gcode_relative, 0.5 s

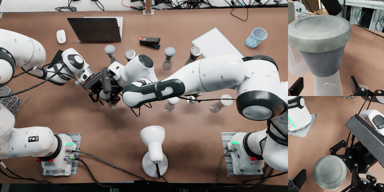R 259 239 175, -12 63 -77, 98 19 0, 89. L 260 245 70, -62 -59 -51, -68 73 -1, 89. Camera -44 18 1044, 32 2 -95, -1 -100 -2

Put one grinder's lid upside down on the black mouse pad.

T1 G91 G1 X-0.8 Y1.8 Z-2.2
T2 G91 G1 X0.3 Y-0.8 Z0.5 A0.1 B-0.1 C0.3 S48.8
